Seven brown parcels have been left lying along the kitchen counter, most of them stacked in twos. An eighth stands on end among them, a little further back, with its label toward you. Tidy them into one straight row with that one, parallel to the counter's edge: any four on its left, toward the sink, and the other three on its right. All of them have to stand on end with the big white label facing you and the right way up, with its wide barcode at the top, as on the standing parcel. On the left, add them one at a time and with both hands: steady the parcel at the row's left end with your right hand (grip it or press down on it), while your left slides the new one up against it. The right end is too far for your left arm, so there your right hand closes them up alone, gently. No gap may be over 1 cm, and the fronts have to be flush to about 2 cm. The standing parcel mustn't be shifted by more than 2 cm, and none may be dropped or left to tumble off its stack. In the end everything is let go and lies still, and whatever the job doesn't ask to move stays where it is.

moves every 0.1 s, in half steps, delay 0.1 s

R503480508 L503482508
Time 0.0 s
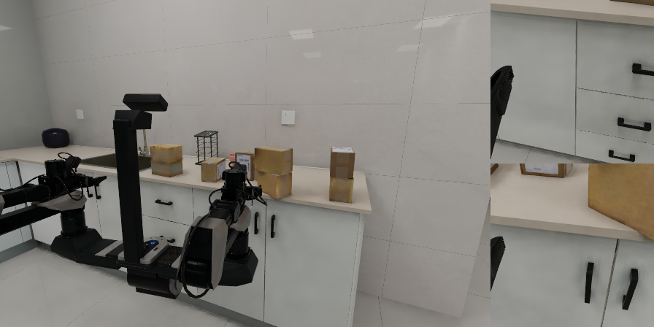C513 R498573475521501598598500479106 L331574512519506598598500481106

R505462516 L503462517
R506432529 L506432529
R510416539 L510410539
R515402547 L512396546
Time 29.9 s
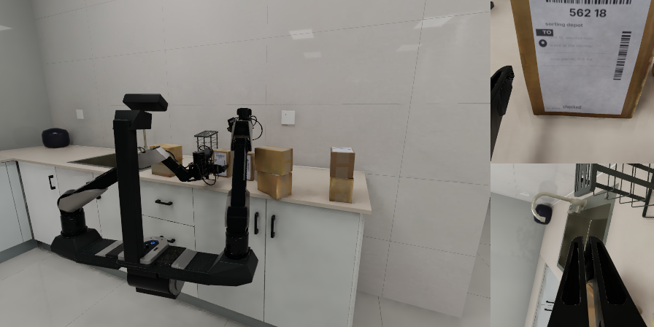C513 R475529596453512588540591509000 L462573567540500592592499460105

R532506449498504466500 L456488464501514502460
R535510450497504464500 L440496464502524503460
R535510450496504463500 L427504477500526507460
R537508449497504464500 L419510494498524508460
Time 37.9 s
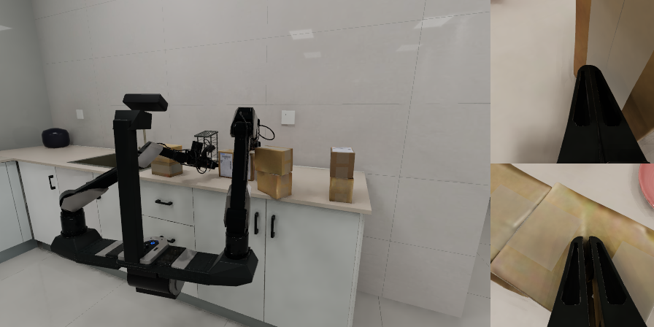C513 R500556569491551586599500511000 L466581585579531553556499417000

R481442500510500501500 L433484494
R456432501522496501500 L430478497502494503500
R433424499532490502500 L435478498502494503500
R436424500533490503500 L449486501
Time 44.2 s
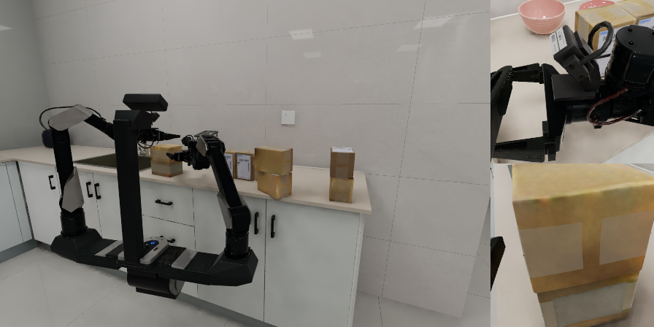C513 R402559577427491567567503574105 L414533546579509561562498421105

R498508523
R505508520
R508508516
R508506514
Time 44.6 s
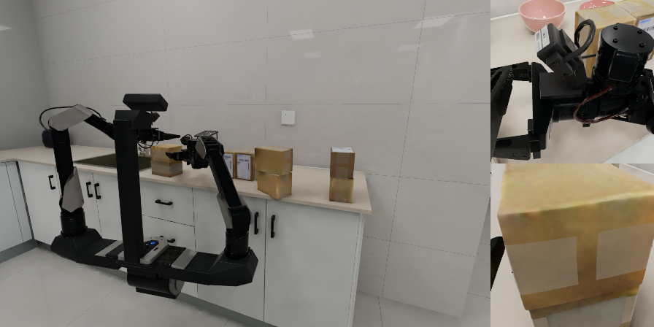C513 R402559581427491568568503574106 L414533546579509561562498421105

R505506511500494500500
R502508511499490498500
R502510511499490498500
R502508511499490498500
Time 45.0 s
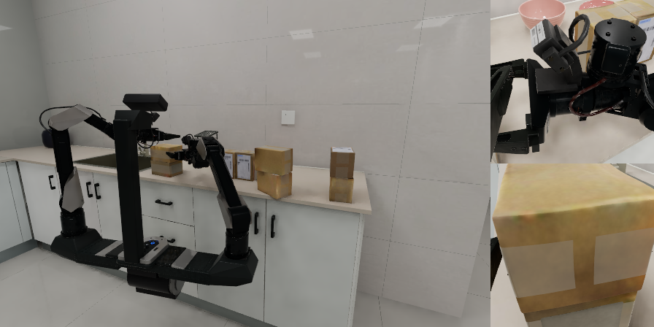C513 R401559582423491563563502578106 L414533546579509561562498421105

R499508510500488500500
R498506513500488500500
R496508512501486497500
R494508513501486497500
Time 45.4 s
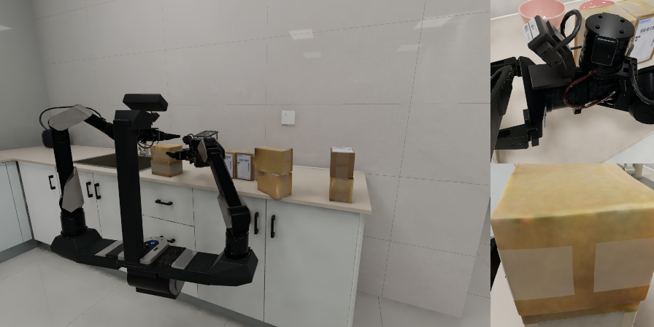C513 R400559583417491555555501583106 L414533546579509561562498421105

R496508512500492500500
R501508509
R502510503
R504508502
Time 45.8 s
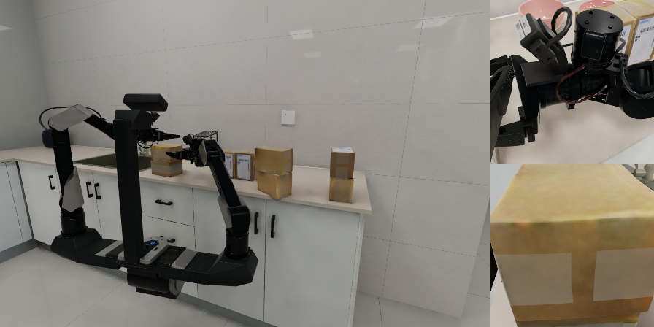C513 R399559584415490552552500585106 L414533546579509561562498421105

R504508502
R504508502
R502506503
R502504503
R501504502
hold
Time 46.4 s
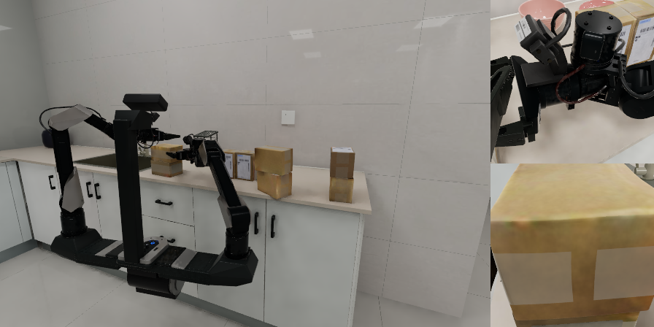C513 R399559584415491552552501585106 L414533546579509561562498421105

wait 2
R494500501500496500500
R488500503
R484498505500494500500
R482498504502494499500
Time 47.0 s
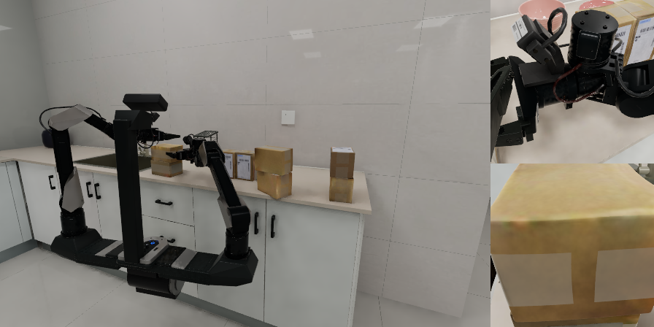C513 R398560585414491550550501586106 L414533546579509561562498421105

R480498503502494499500
R481498500
R486498497503496501460
R490498495503496501460
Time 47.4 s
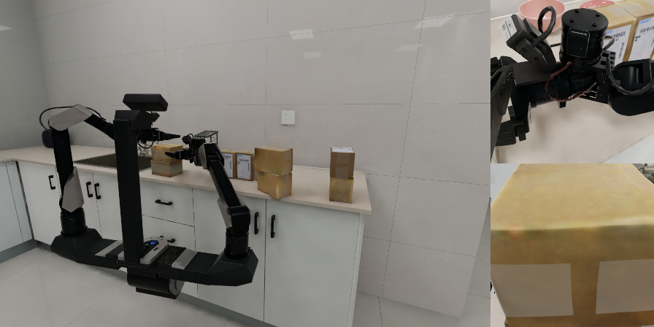C513 R396560586413491548549501587098 L414533546579509561562498421105

R492498495500498500465
R492498495500498500466
R492496495500498500466
R492496495
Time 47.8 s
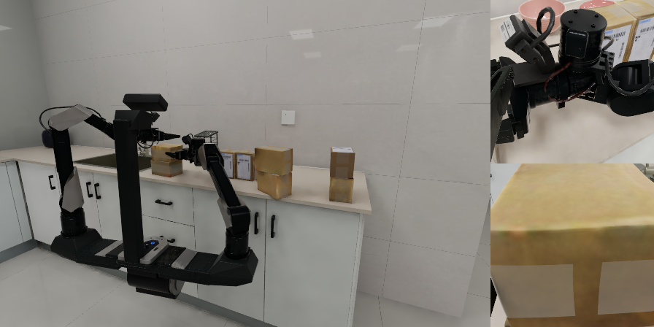C513 R396560586413491548548501588097 L414533546579509561562498421105

R494498494
R495498496
R495498496
R495498496
hold
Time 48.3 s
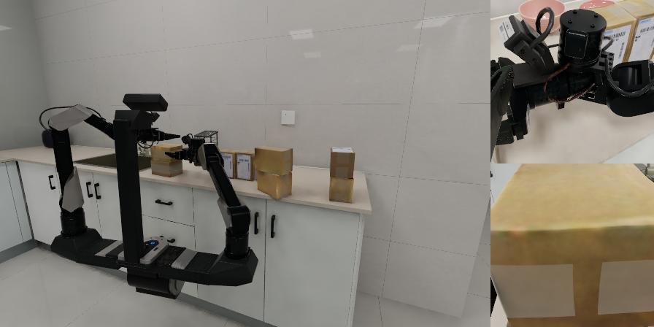C513 R395559586413491548548501588097 L414533546578509561562498421105

hold
hold
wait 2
R503474501
R506450501
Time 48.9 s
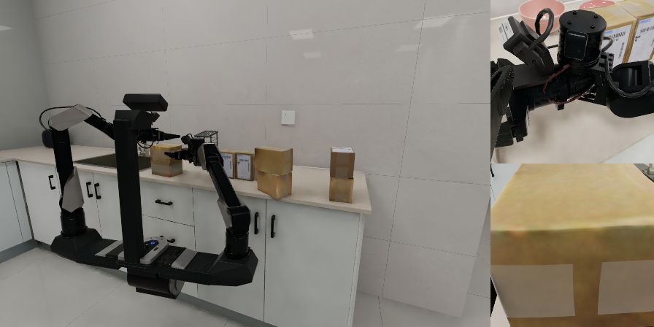C513 R395559586412492547547501588097 L414533546578509561562498421105

R516436495495498510490
R530428491492498517490
R545428486489496521490
R559426485484496524490
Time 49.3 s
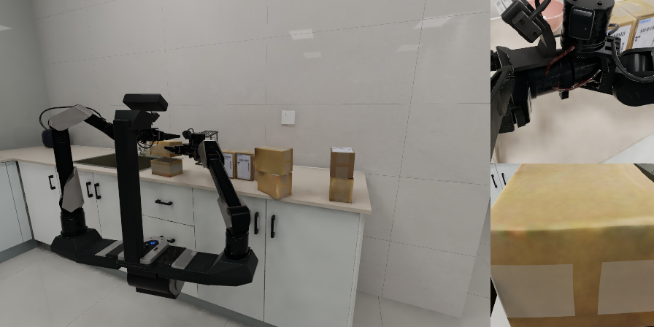C513 R397550583411489545543514589097 L414533546578509561562498421105

R548442489489500516490
R544442484489500516490
R548438475484496519490
R545444477489496516490
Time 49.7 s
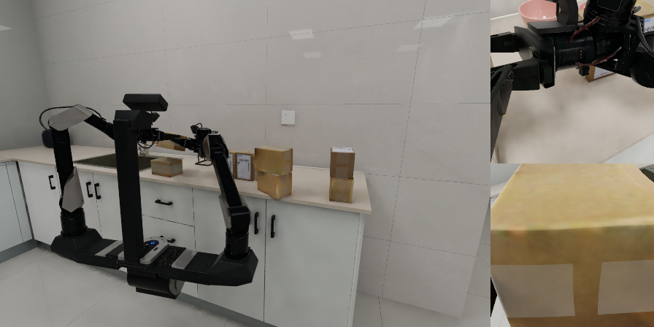C513 R405542580411484543537532587097 L414533546578509561562498421105

R553436483490500518490
R555434482485498521490
R551438483488498519490
R552432489492500521490 L492496510499502494500
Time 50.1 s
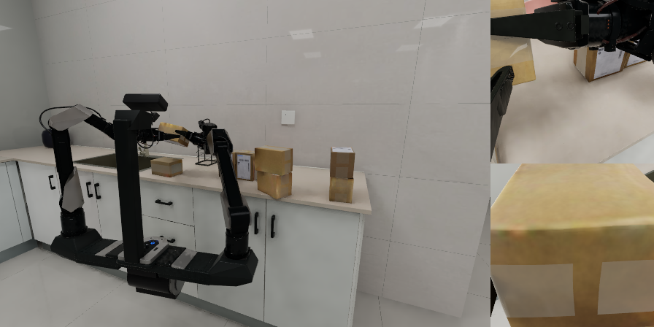C513 R414532577413478544530547583097 L414533546578509561562498421105

R552428493490498525490 L484490519497502488500
R545440496494500520490 L482490520497500488500
R546438498495496522490 L475484527496502482500
R546428498489492528490 L465478535494504475500
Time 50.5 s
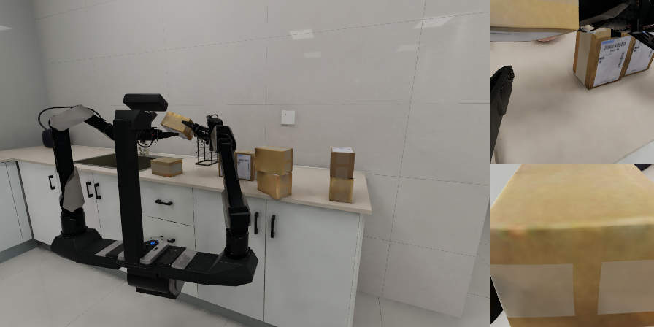C513 R421522575415469543518559579097 L411530549581502559559489420105

R538444500495496519490 L469484533497500483500
R537446498494494518490 L467484534496500482500
R537440496485488521490 L465478538493504474500
R533446496493494516490 L469486533497502480500
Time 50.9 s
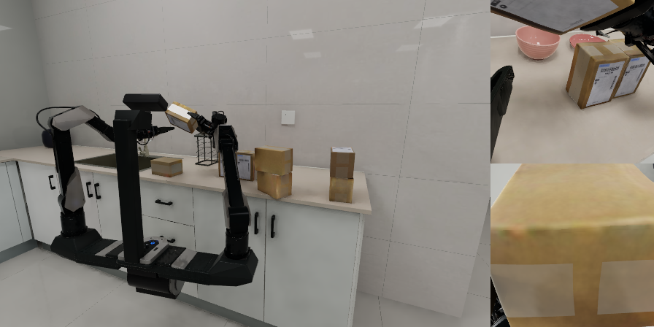C513 R428510575418460540501569572097 L403524557581489557554476419105

R534442493492494514490 L470488535496502482500
R534434491483488518490 L468482539492504476500
R530440491490492514490 L470486535496500482500
R533438489488494512490 L470484535497500480500
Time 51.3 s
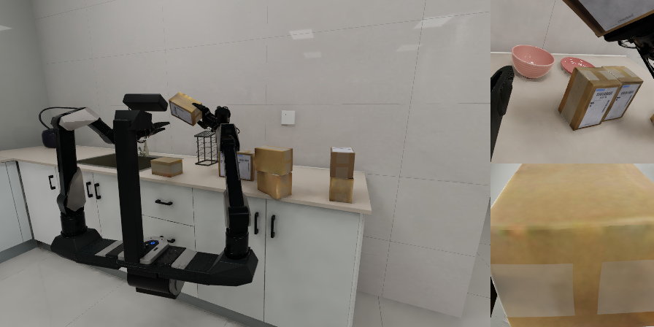C513 R432501573419456538490575565097 L398521563580481556549466419105

R531432486481490514490 L465478538496504474500
R530436484488494512490 L470486535496502482500
R528434480493496511490 L468484539495502480500
R524444483489496509490 L465474538495504473500
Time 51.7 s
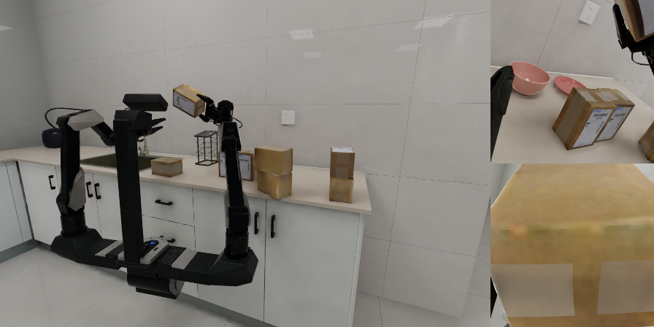C513 R436492571419455539479582553097 L392517569578471555539455420105

R519458486494498506490 L471480532500500481500
R514472489 L477490528499502487500
R509486495 L478484525498504485500
R509492499 L478484525498502485500
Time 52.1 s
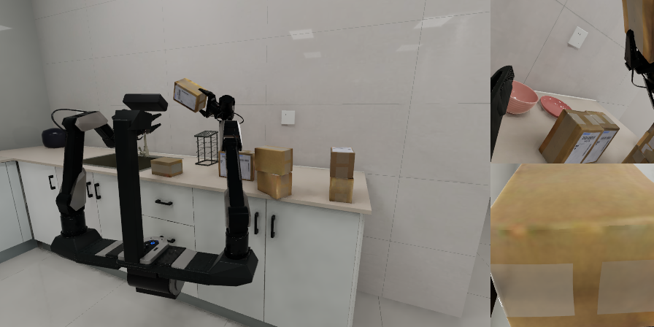C513 R437488570420455539477584550097 L387513574575461554531449420105

R508492497 L484490519497502488500
R506494499 L490494514500500493500
R503496498 L490494511501500494500
R502496499 L492492510499502494500
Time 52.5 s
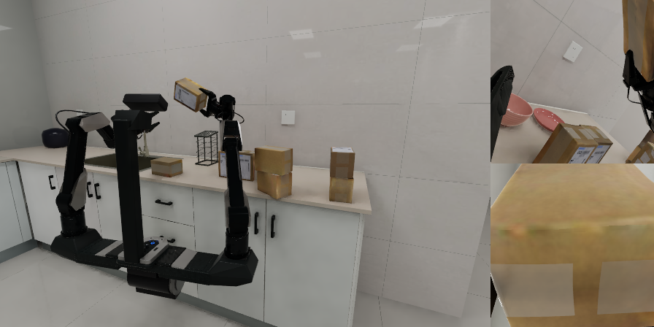C513 R438487570420454539477583550097 L384512577572457554527446421105

L490492511499502494500
L490492511500502493500
L490494511500500493500
L494496509
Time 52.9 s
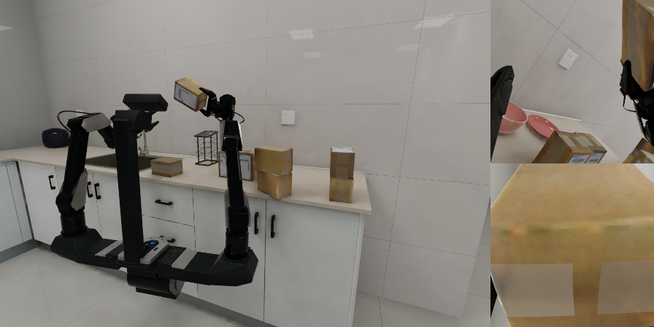C513 R438487570420454539477583550097 L382511579571454554524443421105

L498498504
hold
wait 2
R485518509503502501490 L507492489491504501500
R469536519507504500490 L515484474484508505500
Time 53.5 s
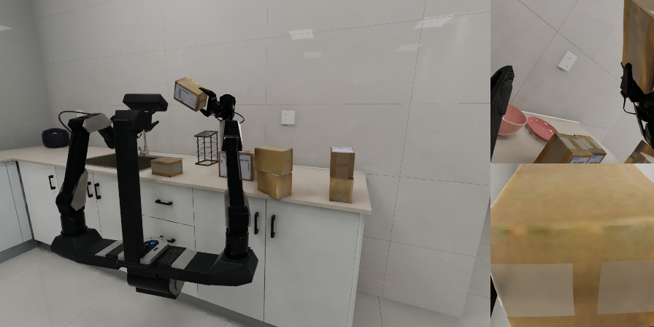C513 R438486570421453539477582552097 L382511580571455555523441422105

R452556525509504499490 L521472461484510505500
R444564528506502499490 L523466457488512503500
R450558522504502500490 L523474465488514503500
R462544514504502500490 L525476468489510502500
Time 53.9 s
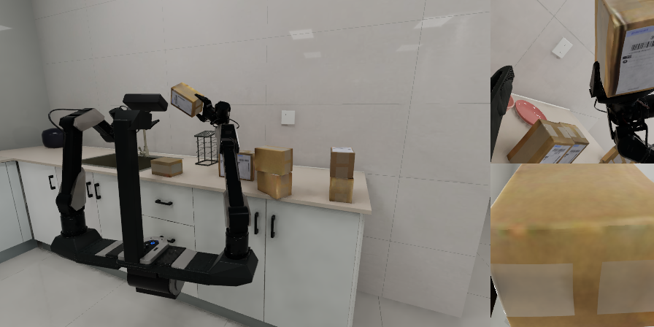C513 R430496574422451539479579557097 L385506574576464554520434428105

R469530507504502500490 L524478471489506502500
R477522505 L523478469492506503500
R479520504503502501490 L519480474494504501500
R483518503 L516484481
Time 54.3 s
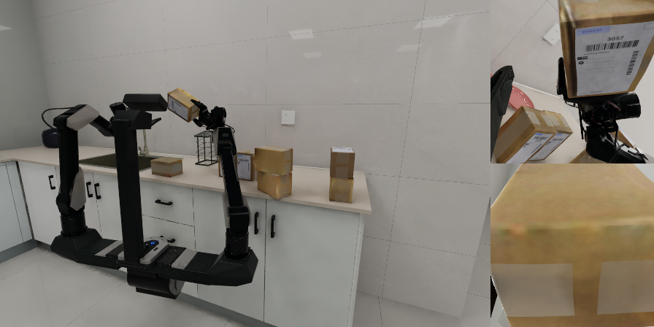C513 R426501576423450539480577560097 L389503570578468555519429432105

R487512501 L510492486
R493506500 L511494491497502502500
R494502499 L515492493492502503500
R496500498 L515488491491502501500
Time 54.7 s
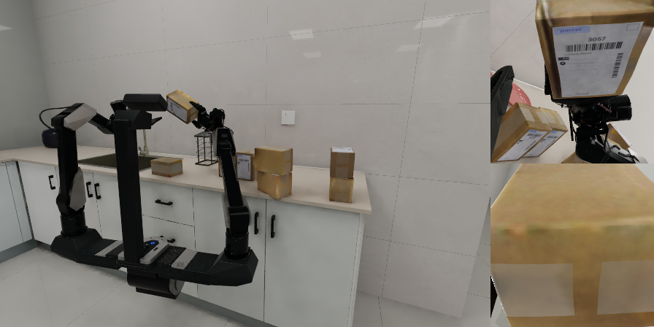C513 R425502576423450539480578560097 L391502569578471555519427435105

R496500498 L514484489493500500500
R496500498 L514488492494500501500
R496500498 L511492491
L506496494
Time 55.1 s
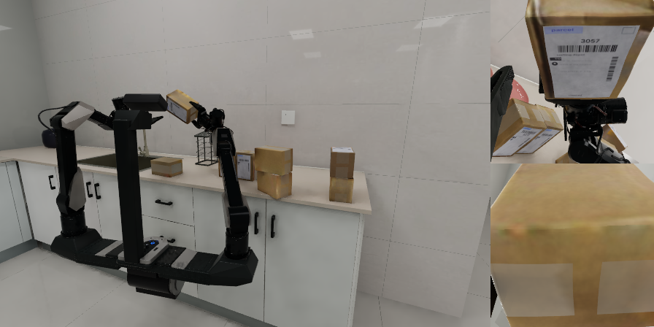C513 R425502576423450539480577560097 L393500568578474557520424438105

L502498496
L502498496
L502498496
L502500496
L502500496
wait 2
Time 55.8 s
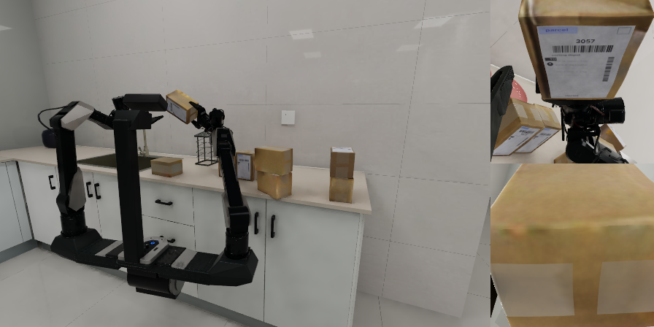C513 R424502576423450539480577560096 L393500567578474556519424438105

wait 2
L512502497496496505500
L524504492492492510500
L532500487488490512500
L534498486488490512500
L534498486488490512500
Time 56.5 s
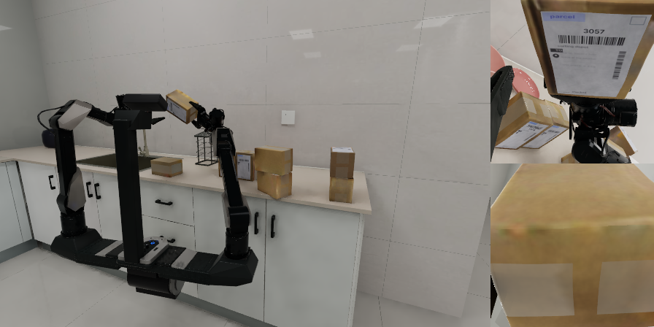C513 R424502576423450539480577560096 L398502567575485565531421446105

L535502488488490512500
L532498494492494510500
L529498501494498506500
L530498514
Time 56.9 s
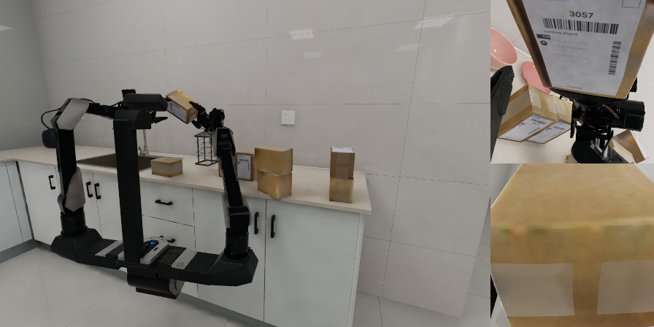C513 R424502576423450539480577560096 L403501565572494569538420453105

L534496521
L525504525
L515512524
L505514520
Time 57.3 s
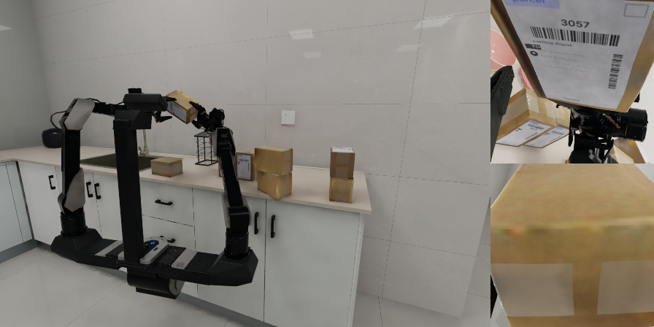C513 R424502576423450539480577560096 L408502569572495569539420454105

L499512517
L495510515
L495512515
L498512513502502499500
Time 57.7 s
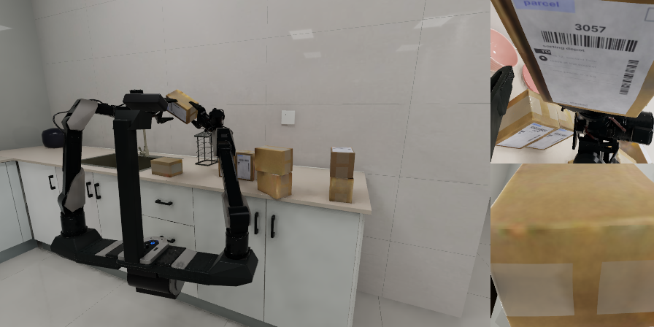C513 R424503576423450539480577560096 L408502570572494569538420453105

L500512514505504497500
L501512513504504495500
L501512513504504495500
L502510515506506494500
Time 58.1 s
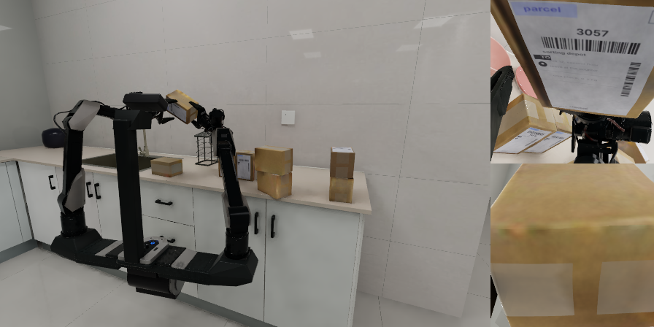C513 R424503576423450539480578560096 L409502571575488565533422448105

L505510516506508494500
L506510517506508494500
L509510518506506494500
L506510517
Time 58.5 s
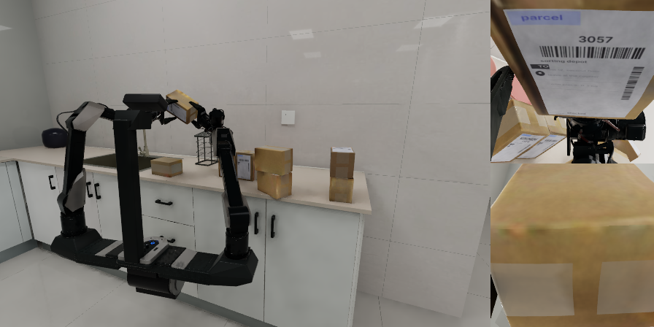C513 R424503576423450539480578560096 L411502572578480559526424441105

L501512513
L496510509
L498510508
L498508508
L498508508
L498508508
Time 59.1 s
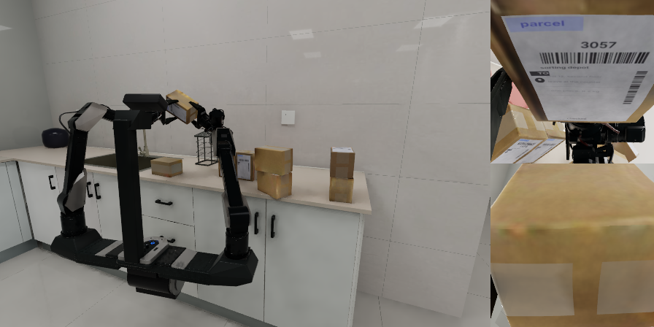C513 R424503576423450539481578560096 L411502573578479559525424440105

L498508508
L499506506
L499504506
L499504503
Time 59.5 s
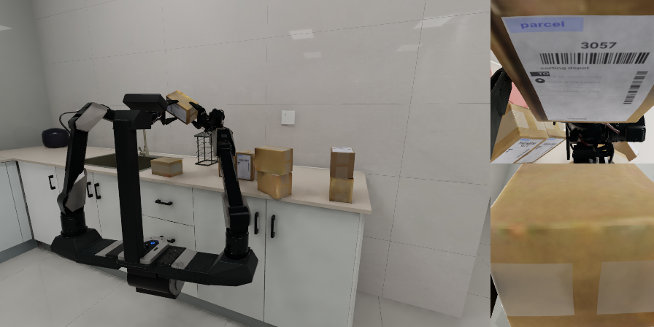C513 R424503576423450540481578560096 L411502573578479559525424440106

R501496497 L499504503
R501496497 L499504503
L499504503
R501496497 L499504503
L499504503
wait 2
R499496498
R499496498 L505500504501502497500
L510498505502504496500
L514496508503504498500
R498498497 L514494508503504498500
R495500496 L516494507
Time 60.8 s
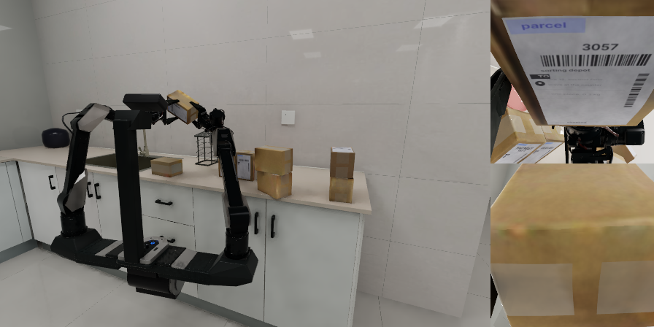C513 R425503577423450540481578560096 L413501575579477557522424439106

R495500496 L515496505503504498500
R495500496 L510498501502504499460
R496500498 L508500497502504499460
R496500498 L506504499500502500460
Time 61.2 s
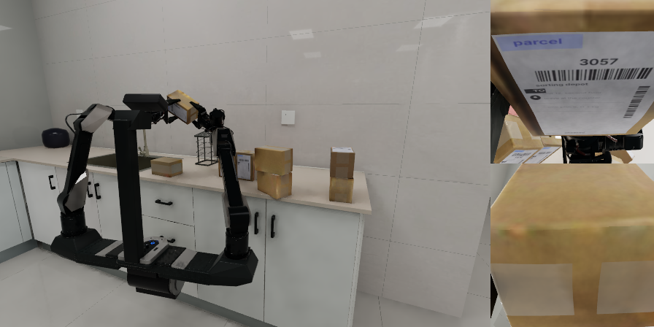C513 R425503577423450540481578560096 L414500575579475556521425437102

R496500498 L506504499500502500460
R496500498 L506504499500502500460
R496500498 L506504499
R496500498 L506504499
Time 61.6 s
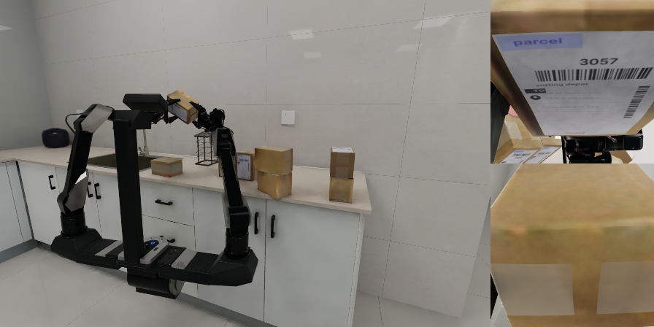C513 R425503577423450540481578560096 L414500576579475556520425437102

R496500498 L506504499
R496500498 L506504499
R496500498 L503504498
R496500498 L503504498
R496500498 L503504498
R496500498 L504504500
R496502498 L503504501
R496500498 L502504499
L503504501
R496500498 L503504501
R496500498 L502504499
R496500498502498499514 L502504499
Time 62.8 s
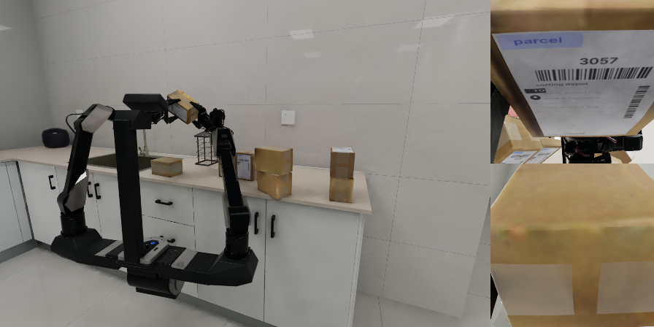C513 R425503577423450540481577560096 L414500576579474556520425437102

R496500498500498500511 L503504501
R497500499500500500508 L503504501
R500502504 L502504499
R510502508
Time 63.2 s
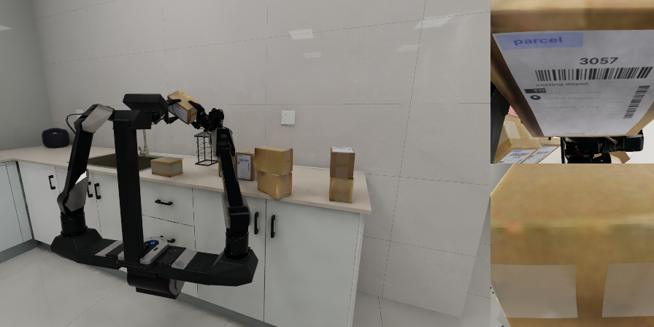C513 R423503575422450537480577560106 L415501575579475555519424437102

R515500509
R515500509
R535510500 L499496498
R552524489 L499496498
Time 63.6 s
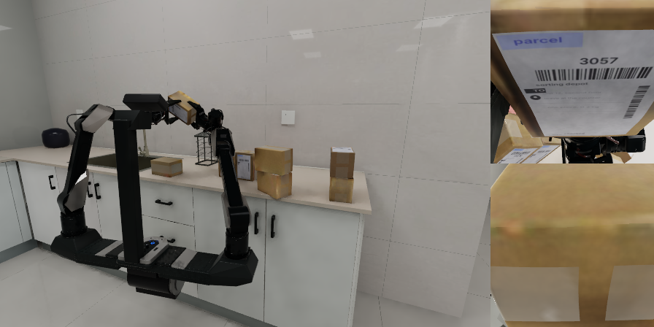C513 R423504574422450537479577560106 L415502575580476555520424438102

R568532484 L494492501
R576534481 L485486507503494498490
R570528492500510493460 L495502508503492505490
R561524504500514488460 L507520507502490515490
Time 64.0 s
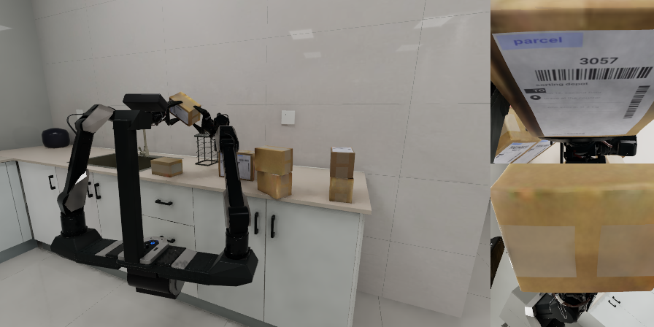C513 R433510570421451538481578559094 L417503575581477555521424438102

R569518521498520482460 L520544509501486525490
R567538541490522476460 L544546484502496527490
R544542541485516483460 L538514474506504513490
R546540547484518486460 L539514476505504511490
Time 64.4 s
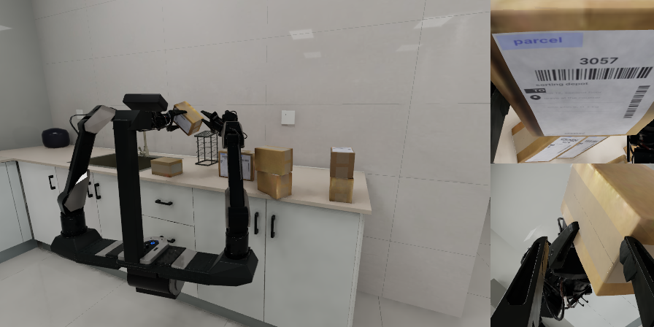C513 R444510573421459546498577564030 L419516580576495565544430444102

R550540558485522479470 L538528486507498519490
R549536552485518483487 L538518481507502515490
R553534552486520485500 L539524487507500515490
R554542561486524478500 L538528493509496518490
